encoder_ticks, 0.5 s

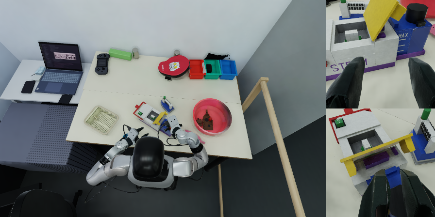R joints -23 -38 4 -44 89 73 -39, 284 -62 145, 72 49 -49, 57 -82 0, 14. L joints 22 53 -11 -47 -37 17 -12, 224 72 110, 68 -69 -25, -71 -71 1, 42. Camera -127 -45 1083, 47 1 -88, 6 -100 2
1783,1611,2096,1548,3066,2875,1608,14,2298,2649,1920,1508,1627,2246,1915,42

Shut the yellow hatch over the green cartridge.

1782,1643,2143,1585,2909,2855,1730,0,2298,2649,1920,1508,1627,2246,1915,43
